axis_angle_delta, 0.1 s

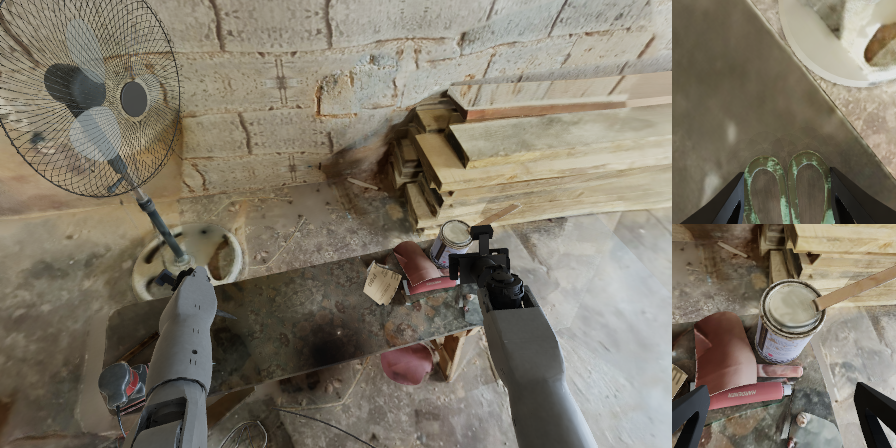R 607 -284 254, 79 -8 -60, 2 -99 16, 89. L 571 498 42, 17 40 -90, 91 -41 -1, 50. Base. Camera 161 61 978, 60 0 -80, 0 -100 0

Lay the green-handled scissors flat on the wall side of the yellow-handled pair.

left position: 1.1 2.8 -0.1; rotation: 0.15 -0.19 0.97 3.7; gripper: 4.4
